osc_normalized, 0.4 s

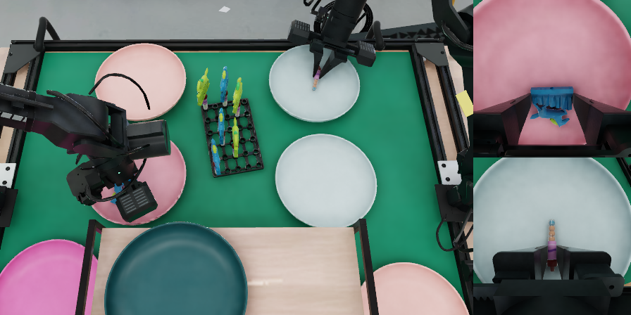R 293 -202 20, -40 25 -88, 26 95 15, 10. L 35 188 21, -2 -1 -100, -87 -49 2, 54. Camera -220 -14 749, 39 -1 -92, -1 -100 0

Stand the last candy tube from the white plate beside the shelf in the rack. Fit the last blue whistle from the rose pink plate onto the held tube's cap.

[-0.024, 0.022, 0.128, 0.063, -0.126, 0.092, 1.00, 0.006, 0.002, 0.142, -0.041, 0.156, 0.163, 0.67]
